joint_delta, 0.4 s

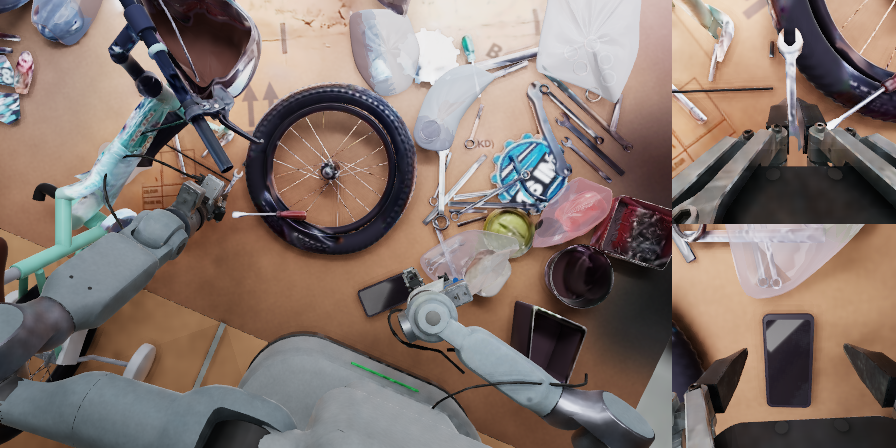R joints -37 67 -53 100 117 31 81, 239 -16 97, 9 -4 -100, -68 -74 -3, 89. L joints 111 -11 -24 -94 -71 11 -1, 278 506 128, 42 -5 -91, -15 -99 -2, 8. Camera 265 207 1304, 4 2 -100, 38 -92 0

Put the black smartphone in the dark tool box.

R486533521437534489478505 L690495255375479585444492
